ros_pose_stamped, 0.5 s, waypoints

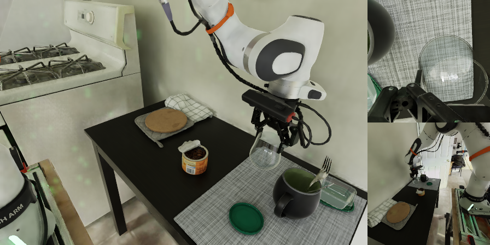R 629 -218 112, 0 1 -100, 14 99 1, 77. Camera 97 -432 507, 56 64 -53, 76 -65 1
pose: {position: {x: 0.6288, y: -0.2176, z: 0.1123}, orientation: {x: -0.070, y: -0.998, z: -0.003, w: 0.001}}
gripper: {position: 0.0772}

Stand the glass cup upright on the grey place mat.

pose: {position: {x: 0.6308, y: -0.2180, z: 0.0938}, orientation: {x: -0.069, y: -0.998, z: 0.002, w: 0.000}}
gripper: {position: 0.0374}
